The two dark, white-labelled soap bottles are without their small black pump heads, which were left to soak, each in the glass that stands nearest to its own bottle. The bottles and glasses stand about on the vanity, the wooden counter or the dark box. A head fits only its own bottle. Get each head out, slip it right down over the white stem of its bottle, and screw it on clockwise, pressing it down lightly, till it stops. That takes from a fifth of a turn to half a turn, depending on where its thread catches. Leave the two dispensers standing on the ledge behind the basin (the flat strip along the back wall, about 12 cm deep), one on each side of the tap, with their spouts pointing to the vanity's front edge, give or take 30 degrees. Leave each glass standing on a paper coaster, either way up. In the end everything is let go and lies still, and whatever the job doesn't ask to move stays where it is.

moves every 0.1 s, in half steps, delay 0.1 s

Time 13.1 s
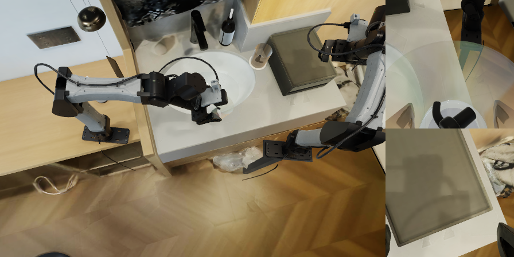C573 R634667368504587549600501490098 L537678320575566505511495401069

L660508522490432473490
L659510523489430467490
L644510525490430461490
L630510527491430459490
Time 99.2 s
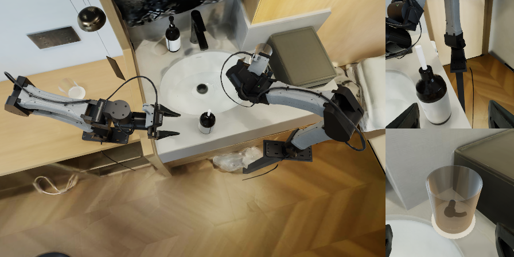C573 R576698381534531589593503463095 L498675307598520502500508400060

R508496505501506494500
R508496505501504494500
R508496505501504494500
R508496505501504494500
R508496505501504494500
R508498505501504494500
R508498505501504494500
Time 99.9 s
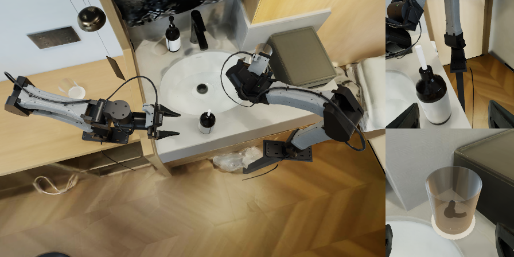C573 R576698381534530589593503463095 L498675307598520502500508400060

R508498505500504493500
R509498504500504493500
R509498504500504493500
R509498504498504494500
R509498504498504494500
R510504508500510493500 L506506510498498497495
R511510514500514493500 L512514519498494494495
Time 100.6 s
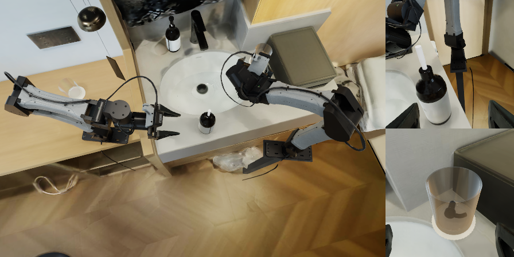C573 R576698381535530589593503463095 L499675307598520502500508400059

R517520527505522492500 L528528530496492490500
R522526536506528494500 L540540534495490492500
R528528541507534493500 L555544531496490493500
R530528545510534494500 L565542525494492494500
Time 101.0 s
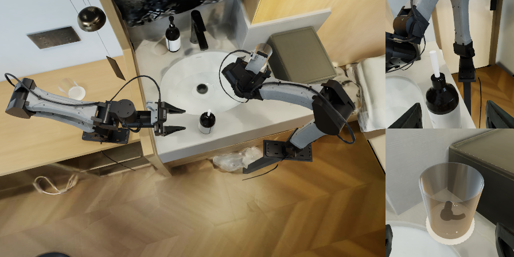C573 R577702384542530586590500456095 L503676311599512507506507400056

R532522544512534497500 L568536518492492495500
R533516538511530495500 L563526514492494495500
R527510532512526497500 L555512513492494495500
R520502520510516496500 L535492511493494493500
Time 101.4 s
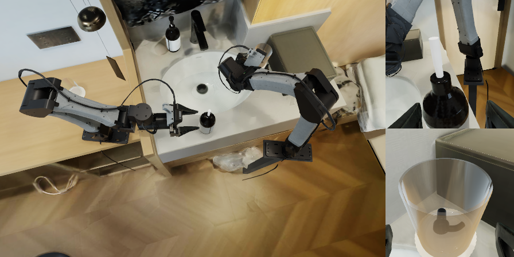C573 R582708391557526578581499441095 L515685314599511511510505401056

R518502517508514495500 L534476509494496490500
R518502514505514492500 L534472509494496487500
R520504516503514493500 L537476510495494489500
R518504514504512495500 L531480511495494492500
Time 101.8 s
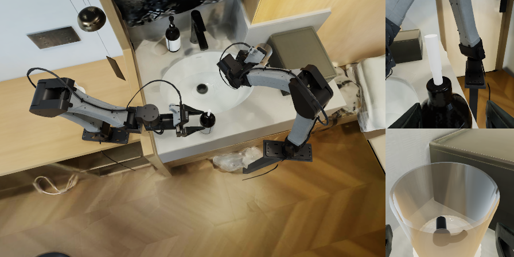C573 R583709393562524575577501436095 L520686315599509512511504401056

R516502514504510495500 L528478511495494492500
R515502512503510493500 L525474510494496490500
R516504511502510492500 L525476510495494492500
R516504511502510492500 L525478510495494492500
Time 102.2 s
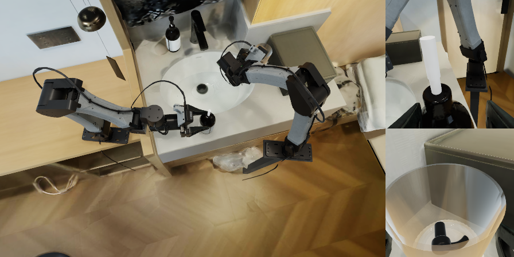C573 R585710395564524573575503433095 L523687315599508513512504401056

R514502510503508493500 L523476509495496492500
R511500507503506493500 L517476508495496492500
R510498505502504492500 L513476509495496492500
R509500504500504493500 L511476507495498492500
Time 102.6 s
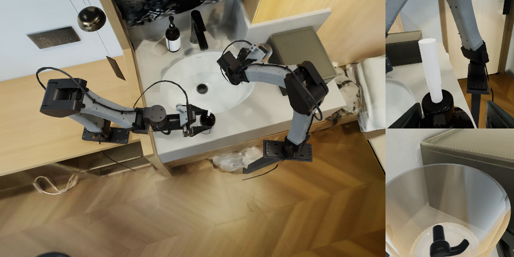C573 R586710396566523572573503432095 L525687316599508513513503401056

R509500504499504491500 L511478507496498493500
R509500504499504491500 L510478508496498493500
R509500504499504491500 L510476505496498493500
R508500502499504491500 L510476505496498493500
R507502503499504491500 L509476504496498493500
R508500505500504493500 L509478504496498493500
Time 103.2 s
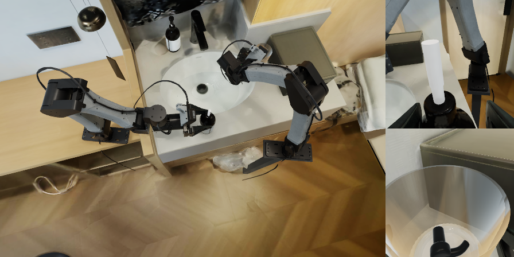C573 R586710396566523571573503432095 L525687316599507514514503401056

R508500505500504493500 L509478504496498493500
R507500503500502493500 L509478504496498493500
R507500503500502493500 L509478504496498493500
R508500502497504492500 L509478504496498493500
R510502501496504490500 L508482505497498495500
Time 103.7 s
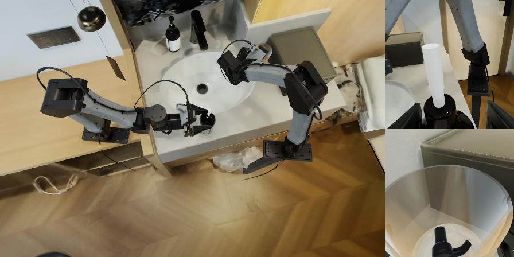C573 R586710396566522572573504431095 L526686316599506514514503401056

R508500502497502492500 L505490504
R507502503500502493500 L502496503
R508502502497502492500 L502498503
R510502501496502490500 L502498503
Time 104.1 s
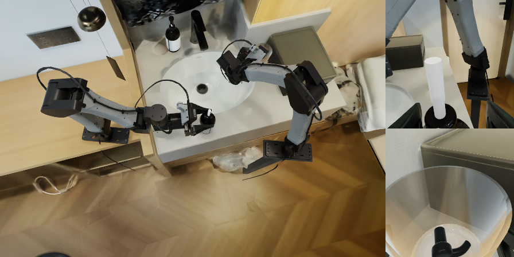C573 R586710396566522571573504431095 L526684316599505514514501401056

R510502501496502490500 L502498503
R510502501496502490500 L502496503
R510502501497504492500 L499496503
R510502501497504492500 L499496503
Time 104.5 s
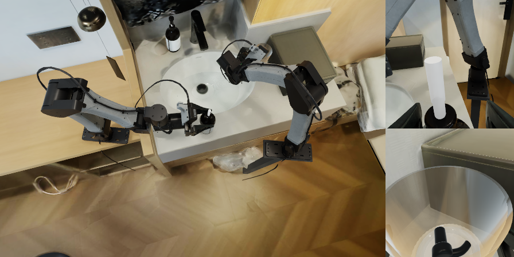C573 R586710396566522571573504431095 L526684316599505514514501401056

R508502502497502492500
R507502503500502493500
R508502502497502492500
R510504501496502490500
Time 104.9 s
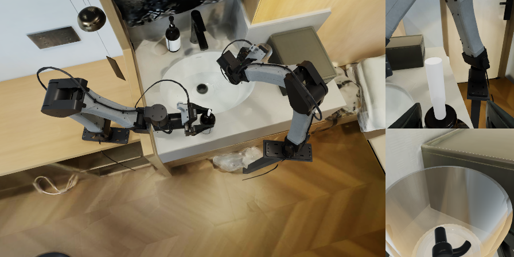C573 R586710396566522572573504431095 L526684316599505514514501401056

R510504501496502490500
R512504500496504490460
R512504500496504490460
R510502501497502492460
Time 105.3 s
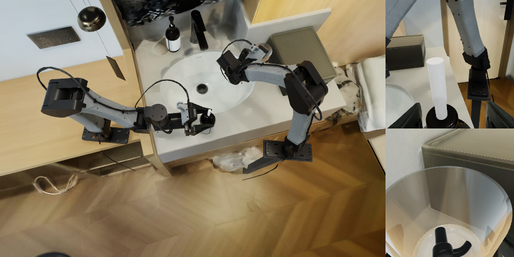C573 R586710396566522571573504431073 L526684316599505515515501401056

R508502502498502494460
R510504501497502492460
R510504501497502492460
R510476501501504490490
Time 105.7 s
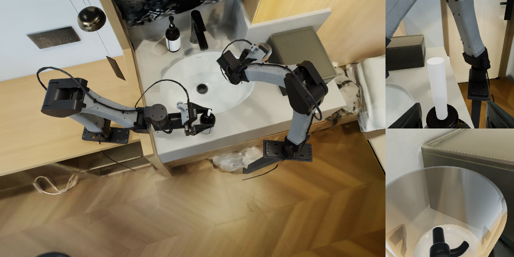C573 R586710396566522572573504431070 L526684316599505515515501401056

R512446500504504491490
R505422492502500496490
R499400484502496506490
R485404453493486526490
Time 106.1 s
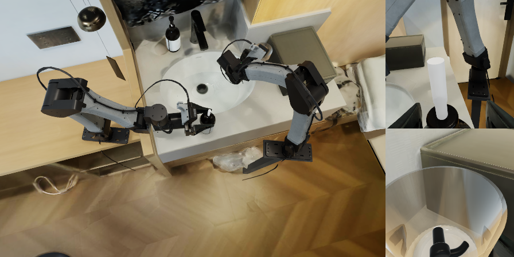C573 R587707395567524570573498432070 L526684316599505515515501401056

R472422425487478544490
R456456396476472560490
R453488376465470565490
R459518360456470565490
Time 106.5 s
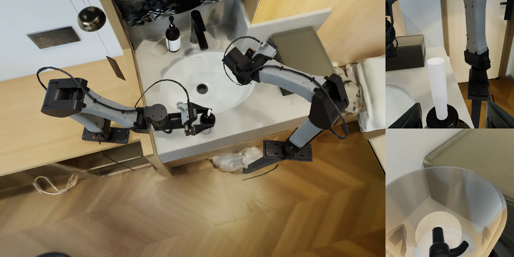C573 R583696383551544574580508441070 L526684316599505515515501401056

R457530352450470567490
R457536342444472566490
R459536337441472563490
R464548331434474556490
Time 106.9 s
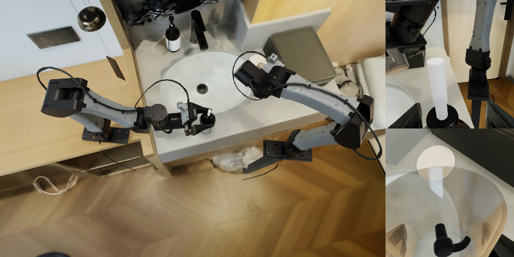C573 R577698360518574565584523451070 L526684316599505515515501401056

R469558328429474549490
R480564345426480540490
R489562363423484532490
R499548404427488527490
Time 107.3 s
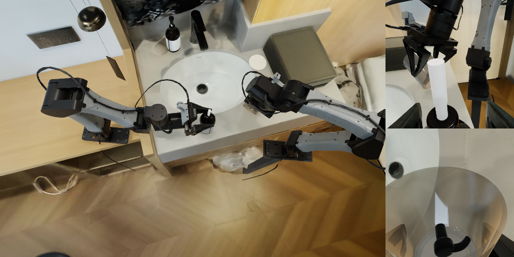C573 R573705336489592538583529452070 L526684316599505515515501401056

R503536434429490526490
R503518463437490531490
R498508471441486537490
R491500475448484542490
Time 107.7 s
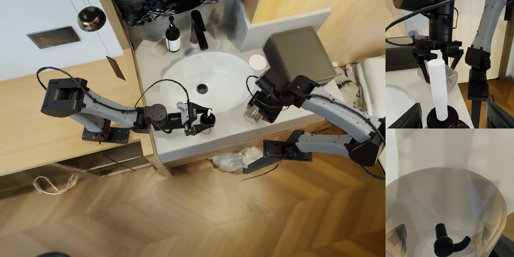C573 R574710330476597508577524441070 L526684316599505515515501401056

R488494477454484543490
R487492475461484539490
R486490478464486537490
R488488481469488534490
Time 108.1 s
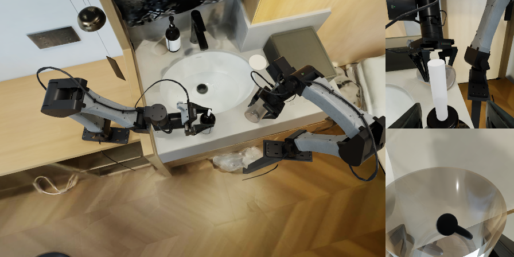C573 R575710331462592491574524437070 L526684316599505515515501401056

R489486486471490533490
R488482489471490530490
R487480491473490529490
R486476497477492531490
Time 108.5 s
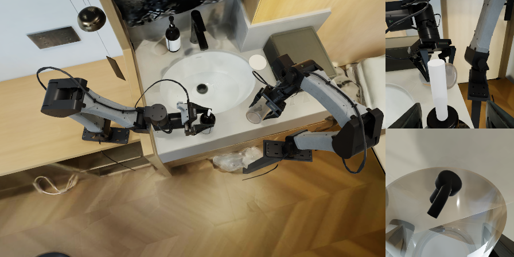C573 R576710330452584475572521434070 L526684316599505515515501401056

R488476500477494531490
R488476500479496530490
R488478503482498528490
R483480499489498524490
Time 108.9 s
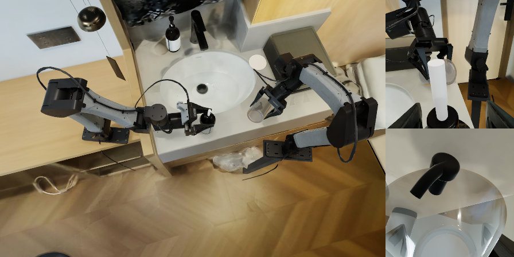C573 R576709330445576465571519432070 L526684316599505515515501401056

R480482494493498519490
R475482483499498510490
R470482474504500507490
R470470467518496498490
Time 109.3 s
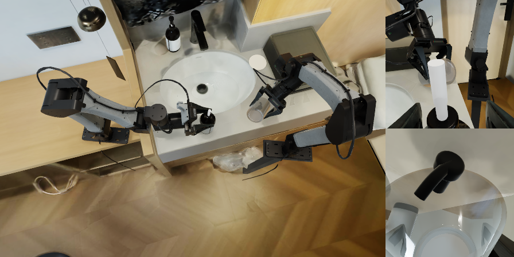C573 R575709330443574464571522433070 L526684316599505515515501401056

R479462459524494490490
R499462465541482479490
R513462480556470472490
R525456498573460470490
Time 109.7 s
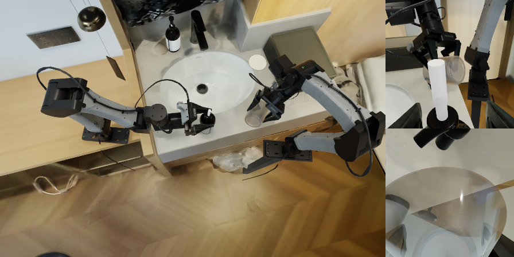C573 R572704324452583473579529446070 L526684316599505515515501401056

R533454508582452469490
R540452515583454471490
R541448524583456474490
R535454525565468480490
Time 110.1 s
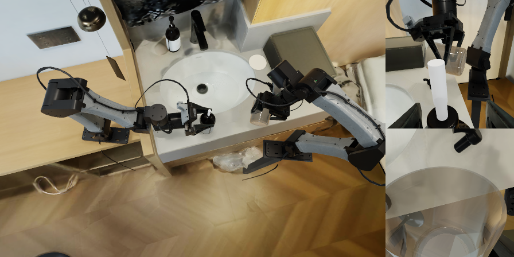C573 R576697324467594500593532481070 L526684316599505515515501401056

R529462524549476483490
R521476518529486489490
R512484511516492492490
R506486506510494496490
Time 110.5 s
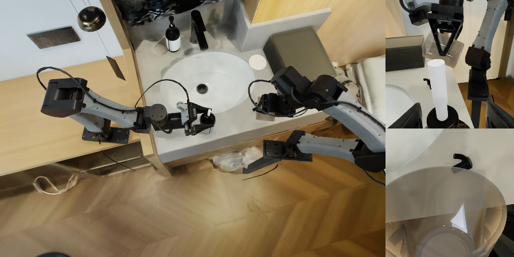C573 R579694327473595518596528498070 L526684316599505515515501401056

R504486502506494498490
R503484501504494500490
R502484499504494500490
R502486499
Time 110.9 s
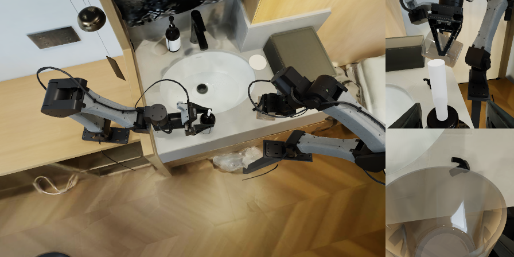C573 R580693328474595519596527500070 L526684316599505515515501401056

R500486500
R502486499
R502486499
R502486499
R500486500
R500486500
R500490500
R500492500
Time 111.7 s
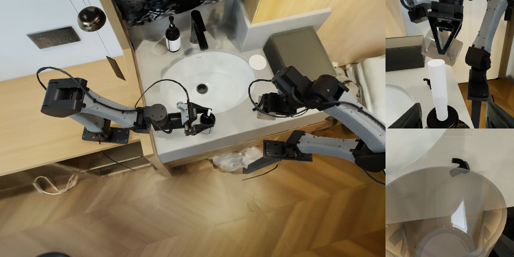C573 R580693328474594520596527501070 L526684316599505515515501401056

R499492498
R499492498
R500492500
R502492499
R500492500
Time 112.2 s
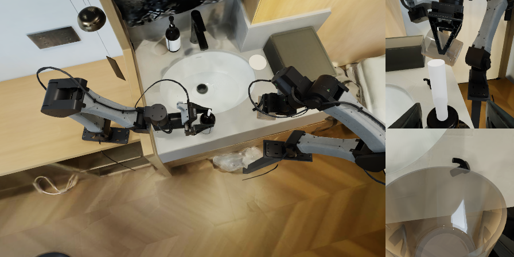C573 R580693328474594520596527501070 L526684316599505515515501401056

R502492499
R502492499
R500492500
R500492500
R500492500
R499496529508508495490
R499500558516518488490
R499508607529536475490
R501514644540550466490
R515516666550560459490
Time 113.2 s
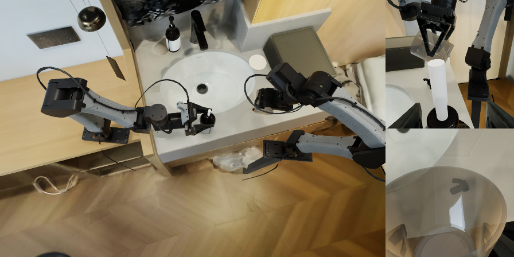C573 R578693337482594530598520496070 L526684316599505515515501401056

R528514672555566456490
R538500670563566458490
R543494666568566457490
R550490651569562456490
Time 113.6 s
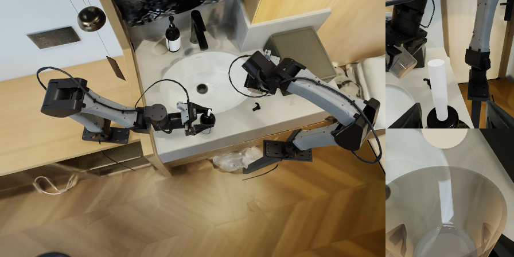C573 R577698359509587549597505474070 L526684316599505515515501401056

R551486638569560456490
R552480621570554458490
R551478607569550459490
R549478585564542462490
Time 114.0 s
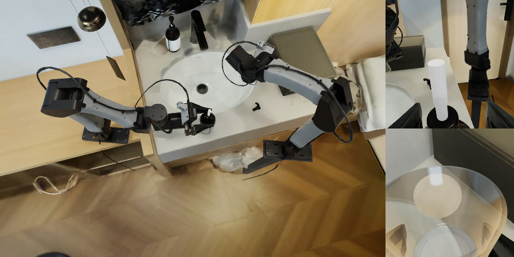C573 R580702380540564565586498450070 L526684316599505515515501401056

R542478570559538465490
R538482552549530469490
R532488544547526473490
R527498528537520479490
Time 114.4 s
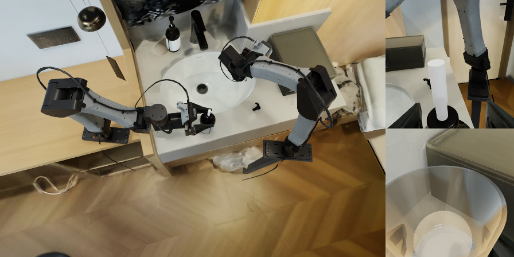C573 R583704391559540570577499436070 L526684316599505515515501401056

R526508515526514481490
R523510507516510485490
R525512498509508485490
R527514495504508483490
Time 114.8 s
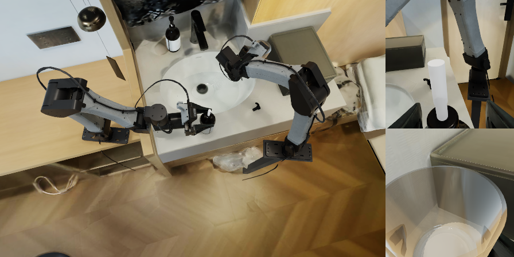C573 R583706396564529572573507432070 L526684316599505515515501401056

R526512493503508486490
R525508494503508486490
R525504494503508486490
R525504494505506485490
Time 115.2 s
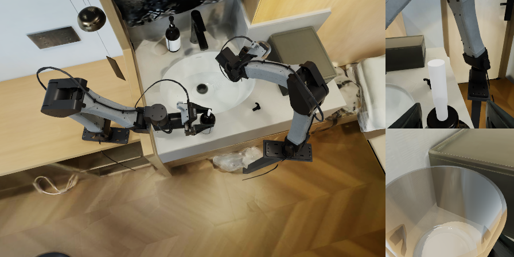C573 R583707396564528571573507432070 L526684316599505515515501401056

R523500495506506487490
R525500494503506486490
R525500494503506486490
R525500494503506486490
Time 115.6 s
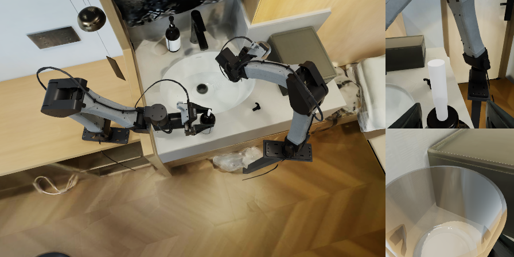C573 R583707396565528571573507432070 L526684316599505515515501401056

R525500494503506486490
R525500494503506486490
R525500494503506486490
R520500494501504487490
R512500497502504492490
R506500498
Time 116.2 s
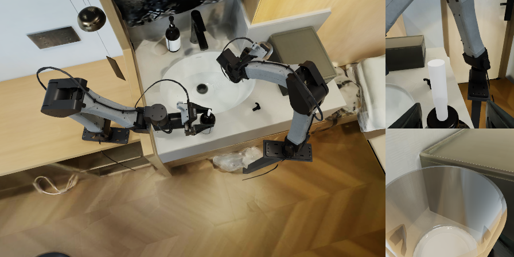C573 R586707395567525570572505430070 L526684316599505515515501401056

hold
hold
hold
R503510501 L501500509
R501518502 L499500517
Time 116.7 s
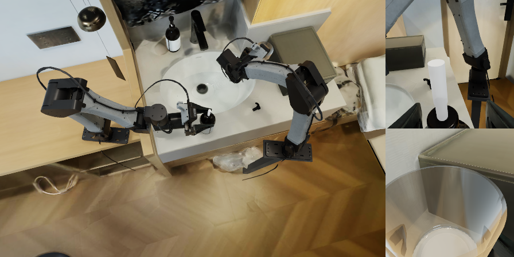C573 R586707395568523570571504430070 L526684317599505515515501401056

R503524501 L499502513
R502528499
R502520499 L498502494
R502512499 L498502494
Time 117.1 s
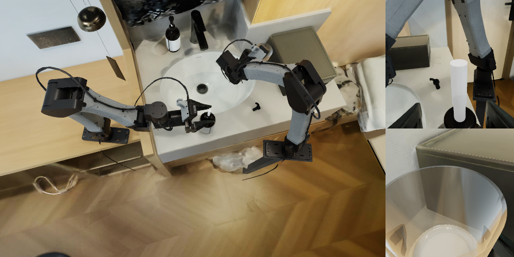C573 R586710395568522570571504430070 L526684320598505517517501401056

R501514497497498499524 L498502494500504500460
R501514497497498499524 L500502496500504500460
R501514497496498500521 L500502496500504500466
R501514497493498500500 L499502498500502500475
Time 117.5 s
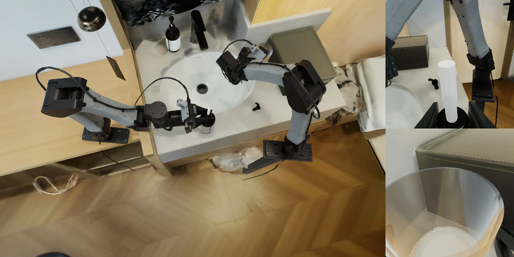C573 R587709396569520570571505429093 L526684319599505516516501401026

R500516496492498503500 L499502498500502500475
R498518497492498503500 L499502498500502500475
R494510494491492501500 L498452497500502488490
R489502490488486500500 L497402495498502475490
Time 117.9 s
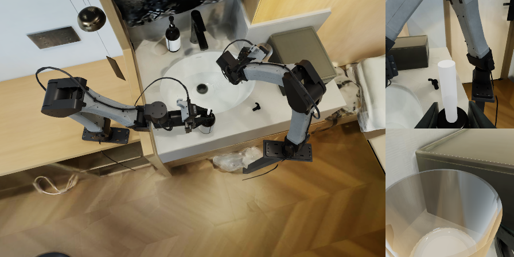C573 R587709396569519570571505429093 L526684319599505516516501401026

R478486473485474498500 L498380485500508474490
R468462461481464500500 L501364476500514474490
R460452447478456502500 L502378470503530479490
R454456442476452503500 L505398466505542482490
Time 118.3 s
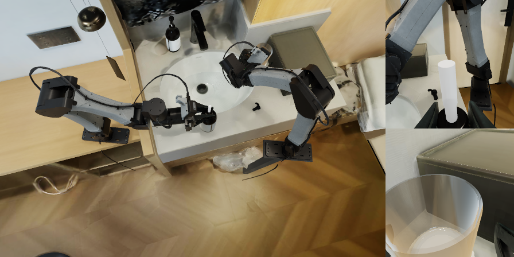C573 R586705392563519575576505435093 L527675318599501513513501401026

R461482442468454513500 L504424465509554485490
R466500446461456525500 L500436455510564486490
R475524445450466541500 L493442448511570488490
R477538441444474554500 L490450443512574490490
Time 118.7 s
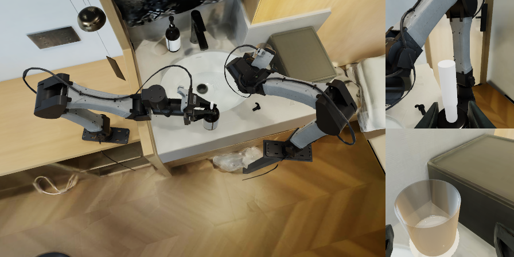C573 R584698385550528582585501447093 L527669318600500496496501400026

R473544439444488568500 L484460444512576493490
R464536440447500581500 L479472447513576494490
R464522435448514587500 L471480450512576497490
R464516428450522586500 L465480451511576498490
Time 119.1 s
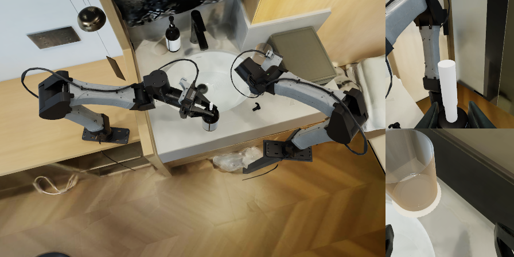C573 R587704373538562569586503450093 L526664314592499462462504408026

R464500416445526582500 L462490458509572499490
R466486405443528578500 L460502466507568500490
R462476399441530575500 L467522474505552504490
R456474393442530572500 L474534478502540506490
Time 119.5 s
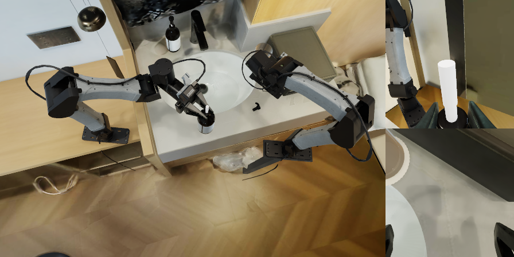C573 R590705360527587542574509434093 L522665311576502436436504424026

R446484399441536568500 L484530482500526504490
R441494402443540564500 L491528489499516503490
R439504418451538557500 L494518494502510499490
R442508430457534548500 L496516498500506500490
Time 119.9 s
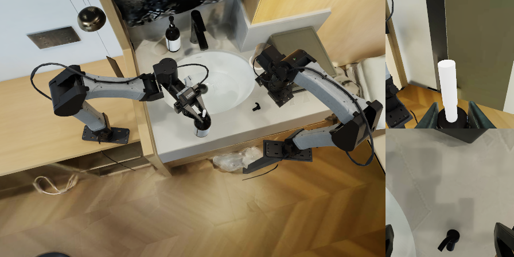C573 R588704346511599513557504418093 L520668309568503427427501432026

R454520449469524536500 L498516497
R464534459477514527500 L498516497
R473548468482508521500 L498518497
R475552476488504519500 L498518497
